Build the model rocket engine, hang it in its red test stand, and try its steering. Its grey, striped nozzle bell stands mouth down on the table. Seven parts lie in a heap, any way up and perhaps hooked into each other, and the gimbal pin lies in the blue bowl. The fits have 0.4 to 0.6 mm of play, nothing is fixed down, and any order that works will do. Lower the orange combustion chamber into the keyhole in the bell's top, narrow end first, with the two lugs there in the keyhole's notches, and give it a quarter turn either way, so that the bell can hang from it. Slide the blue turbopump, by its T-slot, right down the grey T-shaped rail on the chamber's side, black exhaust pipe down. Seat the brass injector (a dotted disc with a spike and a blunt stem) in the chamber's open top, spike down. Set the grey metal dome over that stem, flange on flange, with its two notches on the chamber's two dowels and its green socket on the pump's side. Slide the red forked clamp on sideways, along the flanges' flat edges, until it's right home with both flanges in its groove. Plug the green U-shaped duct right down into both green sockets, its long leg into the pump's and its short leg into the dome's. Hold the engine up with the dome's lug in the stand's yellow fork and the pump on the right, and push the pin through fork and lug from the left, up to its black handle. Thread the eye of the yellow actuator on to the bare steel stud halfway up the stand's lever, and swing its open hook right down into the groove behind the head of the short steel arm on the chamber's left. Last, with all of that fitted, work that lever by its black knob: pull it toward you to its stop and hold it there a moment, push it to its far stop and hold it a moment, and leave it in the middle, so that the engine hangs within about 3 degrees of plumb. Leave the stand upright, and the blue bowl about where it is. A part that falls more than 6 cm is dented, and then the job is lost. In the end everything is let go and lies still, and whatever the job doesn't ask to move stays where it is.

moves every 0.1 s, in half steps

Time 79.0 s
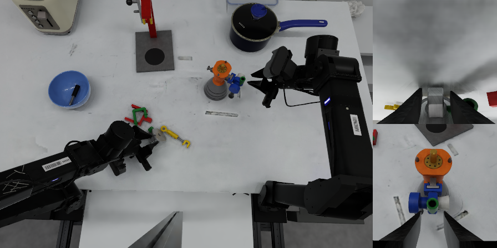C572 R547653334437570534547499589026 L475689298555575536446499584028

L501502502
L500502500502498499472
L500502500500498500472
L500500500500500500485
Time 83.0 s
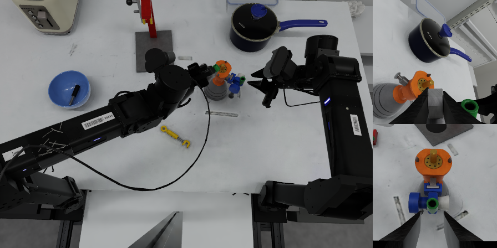C572 R547653334437570534547499589026 L514636335553538576569429487014

L548484543567518564490
L548494540566514565490
L547500539566512565490
L543508534559508563490
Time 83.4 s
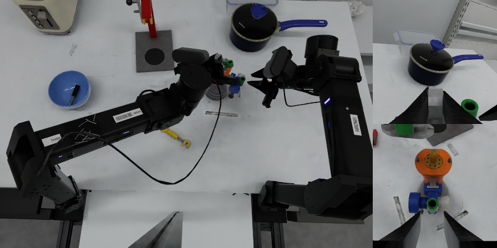C572 R547653334437570534547499589026 L523636342549526583586471458014

L541510531554504559490
L526524520537502539490
L513540510520502522490
L504530505509500508490
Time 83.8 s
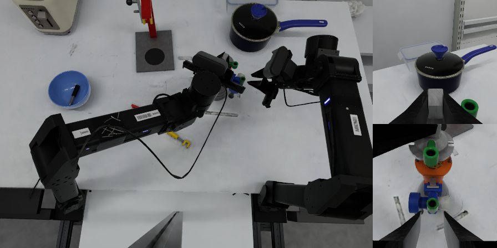C572 R547653334437570534547499589026 L528642345546519587588500453014

L501514502
hold
hold
hold
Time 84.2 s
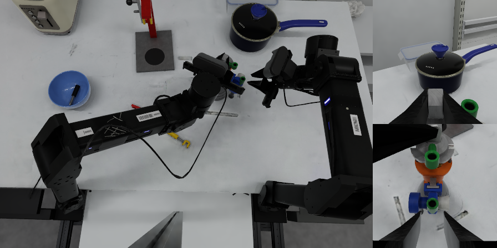C572 R547653334437570534547499589026 L528642345546518587588501453014

hold
hold
hold
hold
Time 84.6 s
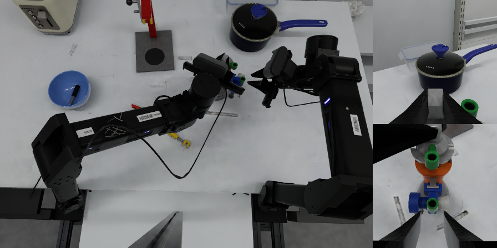C572 R547653334437570534547499589026 L528642345546518587588501453014

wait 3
L501502502
L503504503
L501504502
L500502503
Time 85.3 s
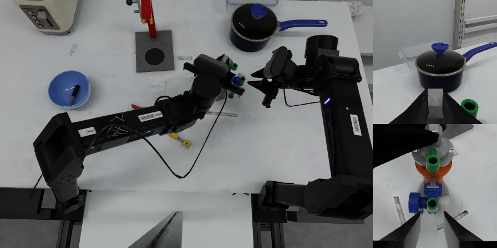C572 R547653334437570534547499589026 L528643345546518587588501453014

L500502503
L498508501
L498512501
L501512502
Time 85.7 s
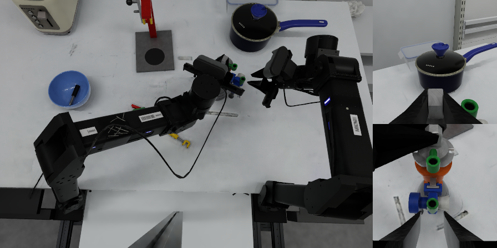C572 R547653334437570534547499589026 L528644345546518587589501453014

L501516502
L500516500
L500510500
L501510502
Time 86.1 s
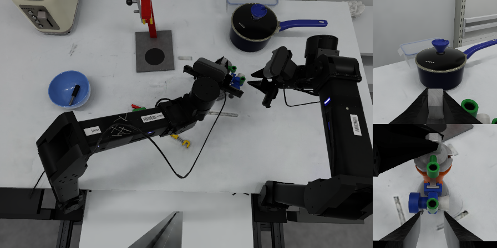C572 R547653334437570534547499589026 L528647345545518587589501454014

L501514502
L500516500
L500508500
hold
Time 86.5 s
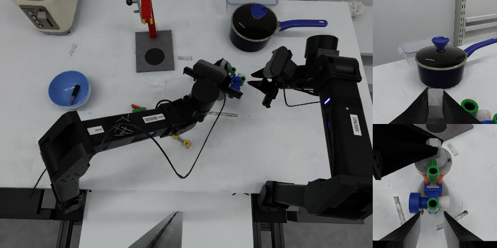C572 R547653334437570534547499589026 L528649345545518587589501454014

hold
hold
L500502500500502500514
L500500500500502500511
L502502499500500500508
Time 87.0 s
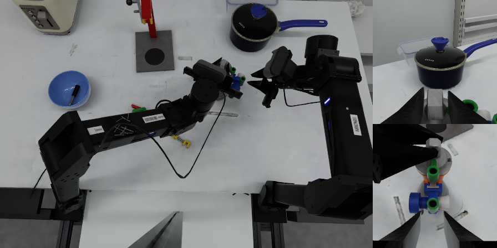C572 R547653334437570534547499589026 L528649345546518587588501453024

L500502500
L492498484
L482496465
L465494454493498501500
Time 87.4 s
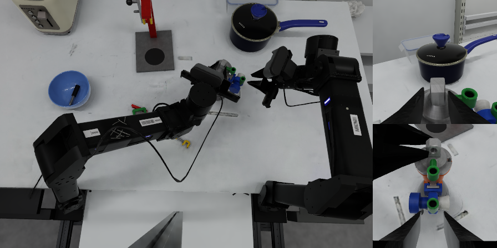C572 R547653334437570534547499589026 L526649341546519587588502453024

L454496450487498503500
L424522451466490509500
L398548454449482516500
L381562452438474519500
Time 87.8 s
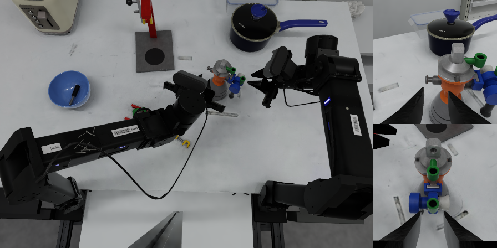C572 R547653334437570534547499589026 L511652332538540583591498459024

L374568450436468523500
L372570444438460525500
L368566442439454526500
L364564441444448530500
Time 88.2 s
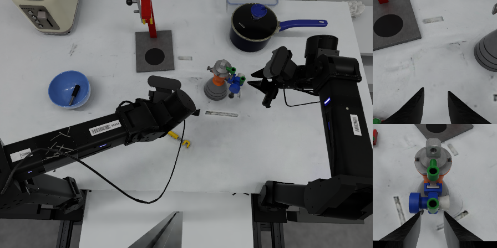C572 R547653334437570534547499589026 L488664323510574567599502483024

L361560440448442532500
L368556442458442534500
L376552446465442533500
L413546473479462522500
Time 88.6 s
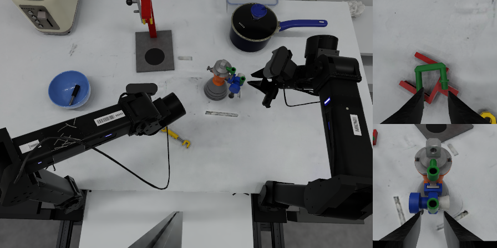C572 R547653334437570534547499589026 L466675314474586543597522514024

L446544497492480512500
L477526506498492504500
L493508504
L494498499
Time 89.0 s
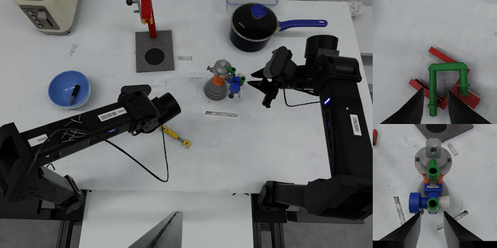C572 R547653334437570534547499589026 L462680315470587540595524519024

L493498498
L493498498
L493498498
L495498497
L496498498
L497498500
hold
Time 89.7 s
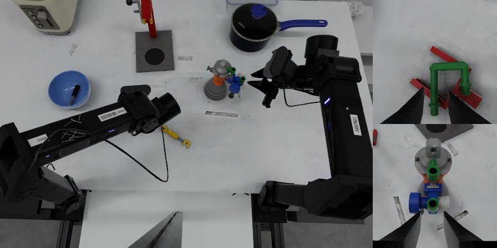C572 R547653334437570534547499589026 L461680314469587539595525520024

hold
L490518510
L484538518501500502500
L485540520
L492532519
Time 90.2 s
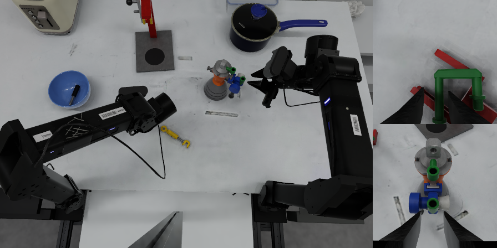C572 R547653334437570534547499589026 L458685316468586539594526521024

L497516513
L501506507
L503502503501502502476
L501502502500502503476
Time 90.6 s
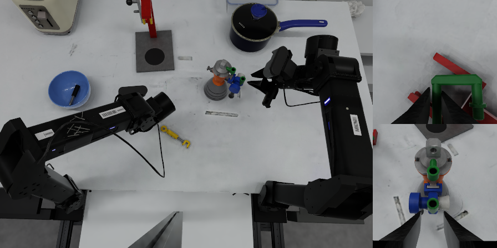C572 R547653334437570534547499589026 L458686317468586540594525521010

L501502502500502503489
L501502502500500500493
L502502499500500500493
L502502499500500500493
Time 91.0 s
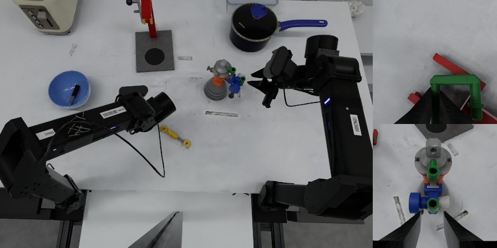C572 R547653334437570534547499589026 L458686318468586540594526520008

L502482499
L502462499
L502450499
L497448497
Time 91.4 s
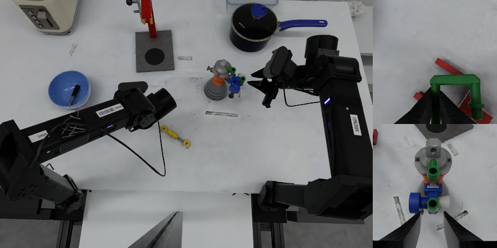C572 R547653334437570534547499589026 L458680318468586541594526520008

L496468495
L497486497
L500496497
L502496499
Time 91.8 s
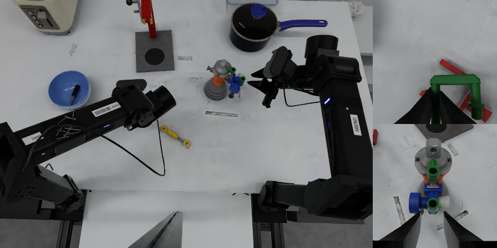C572 R547653334437570534547499589026 L458677318468586540594526520008

hold
hold
hold
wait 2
R484488490504484499500 L509494498488508494493
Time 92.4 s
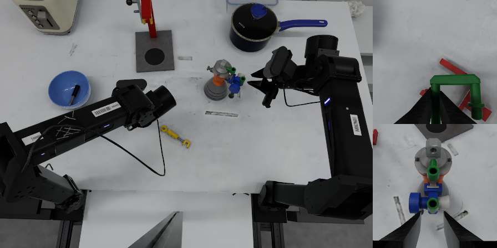C572 R546653334437570534545498589026 L459677318468586539595526519008

R467476478511470501500 L519490495474518490493
R441464463518448506500 L531484493459534482493
R425458453523434509500 L538482487451546475493
R417462446530426514500 L544482485452556467493
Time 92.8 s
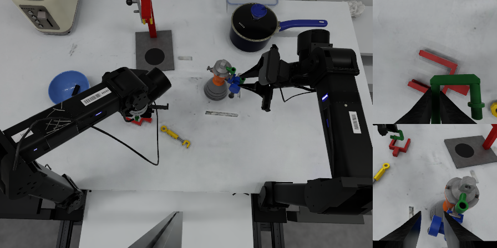C572 R535646328426564520514487598026 L464673317488597521599514495008

R419470445530426517500 L546482483456560461493
R419480445533428522500 L550480485466562455493
R419486445534428526500 L550478485472564450493
R417494446535430531500 L551476487484564446493
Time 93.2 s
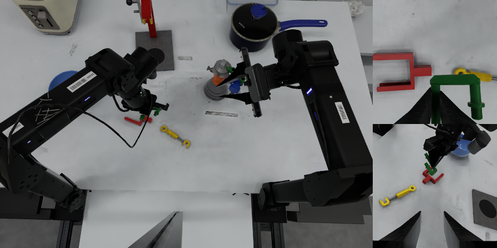C572 R519642318414551494473465590026 L473669314520598499590481460008

R417502446537432532500 L551474490492564442493
R421512448532444533500 L554472490501562438493
R425520453527452530500 L552472491507560435493
R442518470516474520500 L551470492513558433493
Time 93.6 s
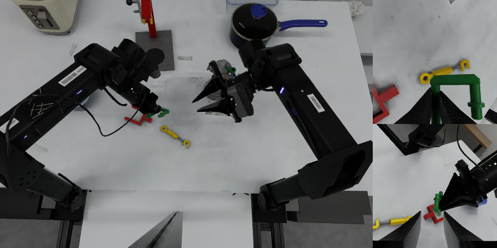C572 R505645308412538472453442567026 L481665312551585484558453434008

R458514483506490511500 L551468492517556432493
R479506496 L551468492524552431493
R493500498 L548470492527550429493
L545468495530548429493
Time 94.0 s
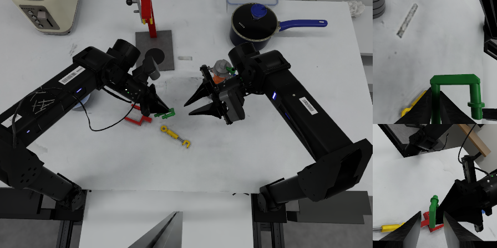C572 R501646307412536471453439564026 L489660311575561474513447416008

L545468495532544428493
L539470494533538432493
L533470493531534436493
L525474495525526449493
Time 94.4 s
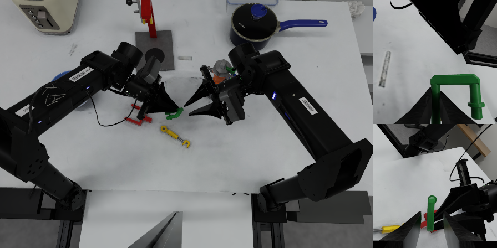C572 R501646307412536470454440565026 L495656310586536464477465409008

L519480495518520459493
L512486496511512476493
L506492498504506486493
L502492499501502492493
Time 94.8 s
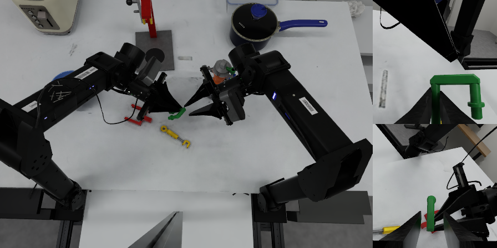C572 R501646307412536470454440565026 L497654309588528461468474409008

L502494499501502494493
L502494499
L502494499
L502496499
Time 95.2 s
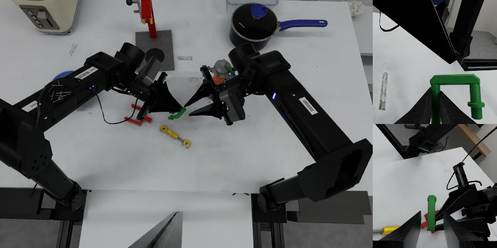C572 R501646307412536470454440565026 L497654309588527460467474409008

hold
hold
hold
R489504496
